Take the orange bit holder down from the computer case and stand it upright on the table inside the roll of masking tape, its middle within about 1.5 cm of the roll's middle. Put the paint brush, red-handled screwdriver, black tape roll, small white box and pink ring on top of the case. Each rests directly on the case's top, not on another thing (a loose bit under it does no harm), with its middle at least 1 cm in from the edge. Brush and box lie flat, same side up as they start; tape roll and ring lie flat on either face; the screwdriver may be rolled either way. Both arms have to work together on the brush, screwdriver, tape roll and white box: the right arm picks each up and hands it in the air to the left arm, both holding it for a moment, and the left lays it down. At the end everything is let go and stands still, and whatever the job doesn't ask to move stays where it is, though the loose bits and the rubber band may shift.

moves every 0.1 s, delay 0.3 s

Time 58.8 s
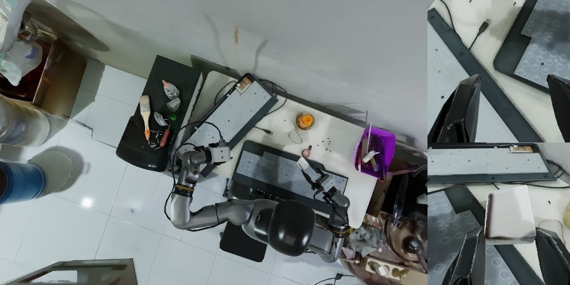C583 R589784261436526573575498566033e609778182 L516765275575563522516516403046e473735219

R460494502503484500490 L525503494502513502500
R459494503503484500490 L526503494502513502500
R461495503503485499490 L524503494502513502500
R467497501501487499490 L520503496501511502500
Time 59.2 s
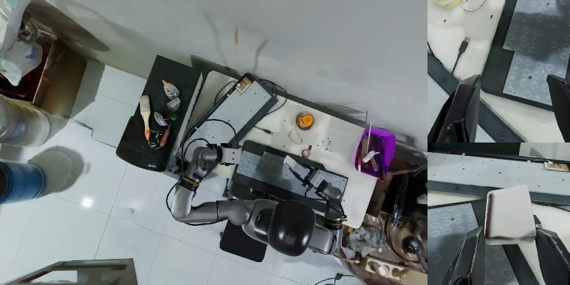C583 R574780263423524559559492580033e611780191 L527766272576565507496516401046e474734226

R472498500501489499490 L516502497501508501500
R477498501501491500490 L513502498501507501500
R481498501501493500490 L511501499501505500500
R484498501501495500490 L509501499501504500500
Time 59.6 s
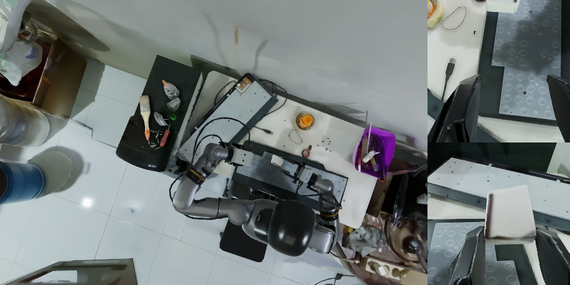C583 R562778265414523546545487589033e611781200 L535768269575566495479516403046e475733233

R486498500501495500490 L507500500501503500500
R488497501500496501490 L507500500501503500500
R489497501501496501490 L506500500501503500500
R491497500500497501490 L504499501
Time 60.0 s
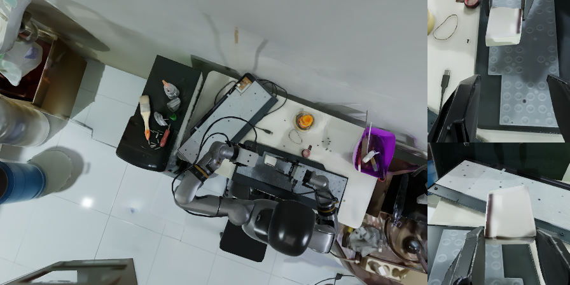C583 R557778265411523540537486592033e610781204 L538768268574567491473516405046e476732236

R491497500501497500490 L504499501501502500500
R490497501501497501490 L505499501
R492497501 L503499502
R495498500 L501498503
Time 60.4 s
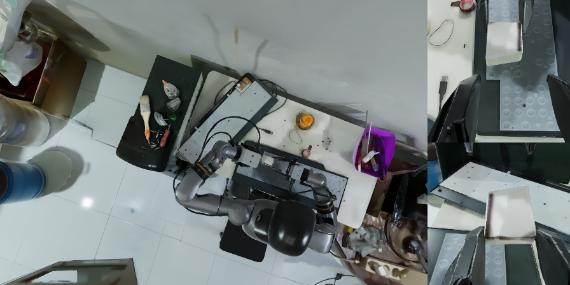C583 R554777265410523536534485593033e610782207 L541769267573568487469516406046e477732239

R497497500 L501498502
R497497500 L501498502
R497497500 L500498502
R497497500 L500498502
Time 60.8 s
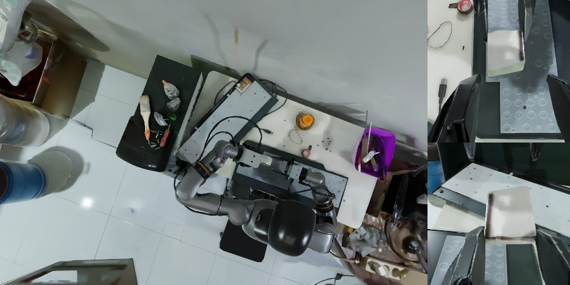C583 R553777266409523535532485593033e609782208 L541769267572568486468516407046e478732239

R497497500
R498498500
hold
hold
